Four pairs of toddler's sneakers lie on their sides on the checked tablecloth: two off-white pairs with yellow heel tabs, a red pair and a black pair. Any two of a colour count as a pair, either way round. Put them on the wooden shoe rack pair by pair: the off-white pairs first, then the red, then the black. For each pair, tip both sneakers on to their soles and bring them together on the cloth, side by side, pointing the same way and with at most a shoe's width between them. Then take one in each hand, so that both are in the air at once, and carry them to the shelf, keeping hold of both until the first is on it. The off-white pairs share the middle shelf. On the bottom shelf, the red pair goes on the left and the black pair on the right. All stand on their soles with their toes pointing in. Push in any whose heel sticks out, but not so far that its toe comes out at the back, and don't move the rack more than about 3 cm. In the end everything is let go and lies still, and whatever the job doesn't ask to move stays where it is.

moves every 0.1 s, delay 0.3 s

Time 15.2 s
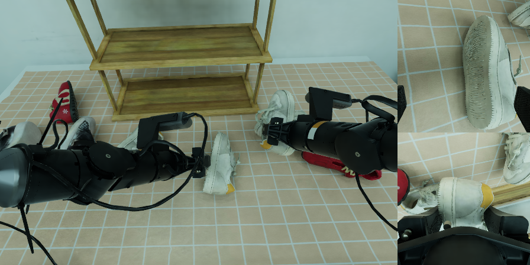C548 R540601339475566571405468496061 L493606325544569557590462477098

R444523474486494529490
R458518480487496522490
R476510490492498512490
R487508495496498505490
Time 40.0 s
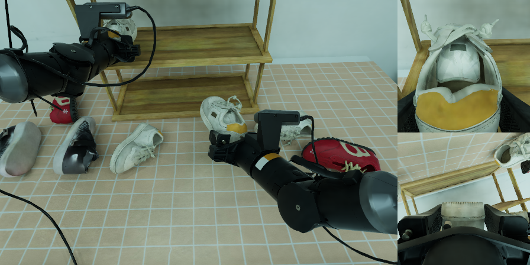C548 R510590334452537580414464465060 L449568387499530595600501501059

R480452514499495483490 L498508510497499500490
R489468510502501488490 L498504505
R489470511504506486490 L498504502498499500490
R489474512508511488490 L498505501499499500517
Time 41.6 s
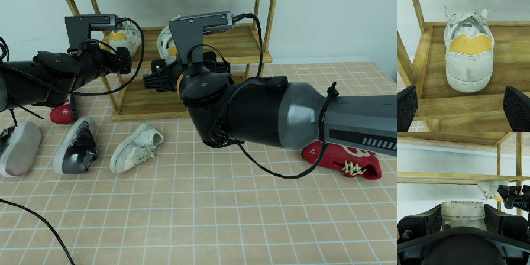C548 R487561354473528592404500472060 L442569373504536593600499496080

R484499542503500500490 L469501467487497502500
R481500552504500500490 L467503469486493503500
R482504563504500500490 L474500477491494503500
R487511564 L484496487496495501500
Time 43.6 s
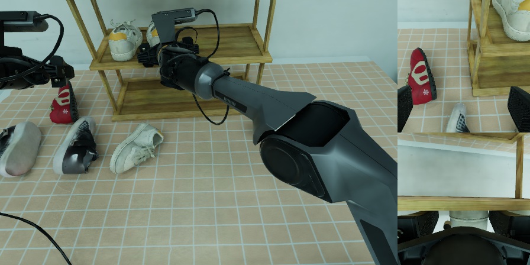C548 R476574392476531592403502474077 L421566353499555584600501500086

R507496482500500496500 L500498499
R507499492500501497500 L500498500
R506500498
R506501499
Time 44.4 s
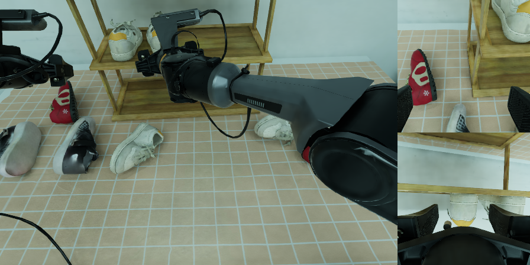C548 R478571379473532591405504471077 L421565353499554584600500501086

R505500499
R505500499
R505500499
R505500500
R505499500
R512502497500502492500
R520504494499501486500
R538510487495499474500
R553516483491498465500
R566520481488495458500
R571523480485493455500
R573527480482489456500
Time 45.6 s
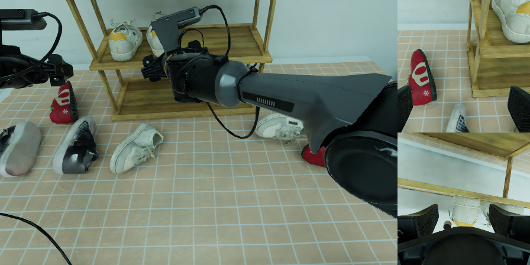C548 R485573376477540589409524466077 L421565353499554584600500501086

R573530479480487457500
R574532479478484460500
R574533479476482463500
R575534481474479466500
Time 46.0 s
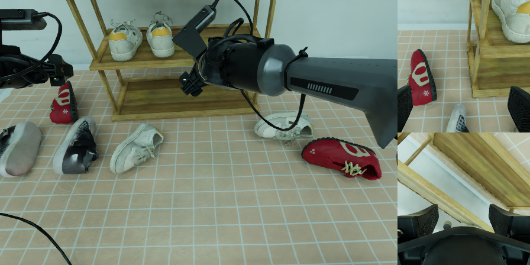C548 R508579370492560580435557450077 L421565353499554584600500501086

R575535481473477469500
R576537481471474473500
R576538481469472477500
R573538482469470483505
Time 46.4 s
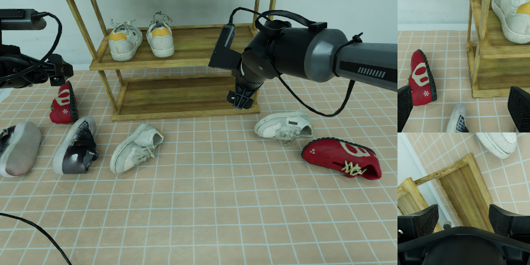C548 R532588367503579562473560425077 L421565353499554584600500501086

R570538484469469488505
R553532487475474494500
R538525489481479498500
R519516491488488500500
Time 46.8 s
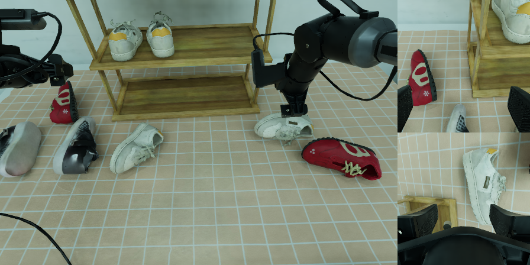C548 R557598363507593537512536408081 L421565353499554584600500501086

R507510493493494501500
R500507494495499501500
R499506495496500501500
R500506495496501501500
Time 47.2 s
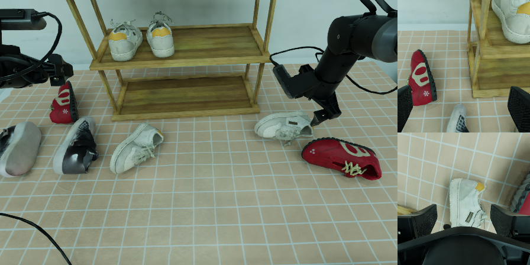C548 R567602362504597525529523407081 L421565353499554584600500501086

R500507495496501501500
R499507494496501501500
R500507494496501500500
R500507494496501500500
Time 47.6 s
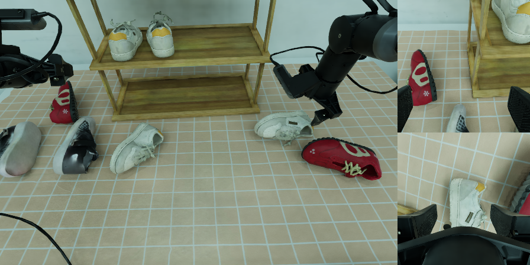C548 R567602362503597526529524407081 L421565353499554584600500501086

R500507494496501501500
R500507494496500501500
R500507494496500500500
R500507494496501500500
R500507494496501500500 L509509500495503500500
R500507494496501501500 L518517500490506501500
R500507494496501500500 L538537498477512502507
R500507494496501500500 L553556496466516504507
R500507494496501500500 L563569494458519507507
R500507494496501500500 L566573491456519510500
R500507494496501500500 L564571489458518512500
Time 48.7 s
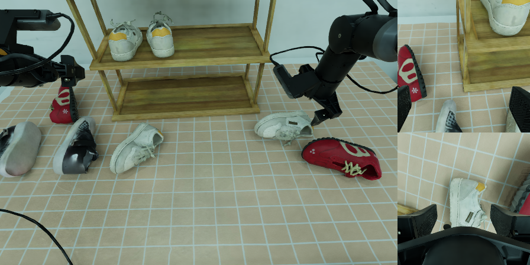C548 R567602362503597526529524407081 L431571354507566574600500490093

R500507494496501501500 L562569488460517513500
R500507494496501501500 L547555488469513511500
R500507494496501500500 L534543488476510510500
R500507494496501500500 L516525490486505506500
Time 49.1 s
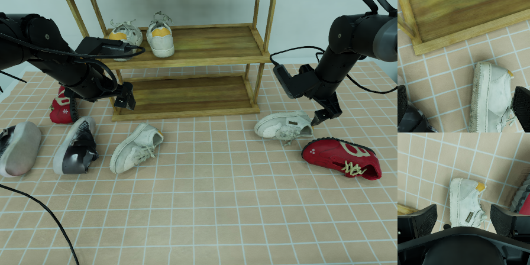C548 R567602362503597526529524407081 L454593354512592536595500469096

R500507494496501500500 L505513492492502504500
R500507494496501500500 L499507494495501502500
R500507494496501500500 L497505495496500502500
R500507494496501501500 L498506494496500502500
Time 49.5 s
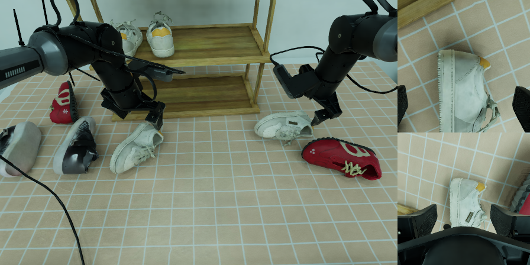C548 R567602362503597526529524407081 L463602353508598519592500461096

R500507495496501501500 L497506494496500502500
R500505496 L497506494496500502500
R500504497 L498506494496501502500
R500502498 L498506494496501502500
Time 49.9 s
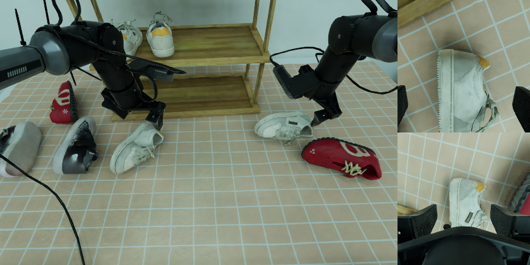C548 R567603362503597525529523407081 L463602353508598519592500462096

R500502498 L498506495497501502500
R500502498 L498506494497501502500
R500502498 L498507494497501502500
R500502498 L498507494496501502500
R500502498 L498506494496501502500
R500502499 L498506494497500501500
L498506494497500501500
L498507494496501502500
L498506495497501502500
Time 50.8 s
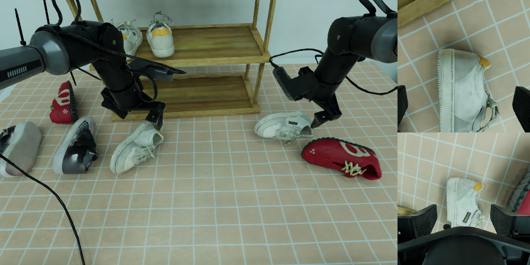C548 R567604361503597523529521407081 L463602353508598519592500461096

L498506494497501502500
L498507494496501501500
L498507494496500501500
L498506494496501502500
R500506502 L497512496497501502500
R499513503 L497518498497501502500
R499525506 L498532500497501502500
R499535508 L498544501496501502500
R498536508 L498546500496500501500
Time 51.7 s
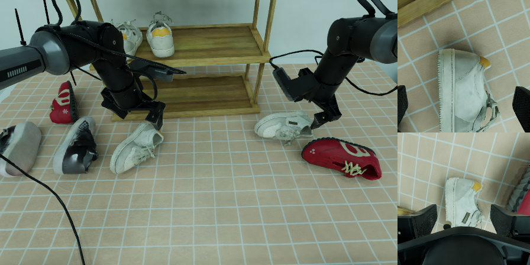C548 R567605361503598521528520406081 L463603353508598519592500461096

R498532507501499500500 L498543499497501501500
R498520505502499500482 L498530497
R498511504502498500482 L498521497
R498505502502498500460 L498513496497500501460
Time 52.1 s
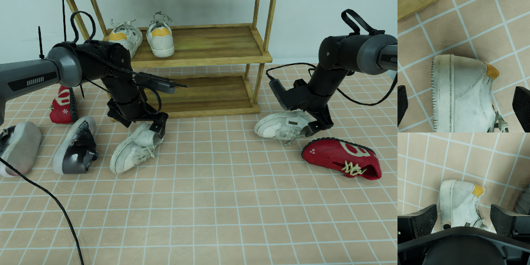C548 R567615363503598520528519406081 L463614354507598518592501461096

R498503500501499499460 L498509495497500501460
R498502500500499500460 L498508494497500501460
R498501500500499500460 L497507494497501501460
R498491499500499500460 L497499495497500501460
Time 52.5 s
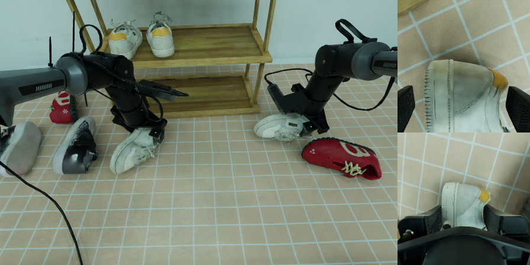C548 R567617364502598522528520406060 L463617355507598519592501461067

R497481499 L497491495497500501460
R485472493498507505490 L495479491497497498490
R472466488497514510490 L494468489498493494490
R451471479494526517490 L491469483501482484490
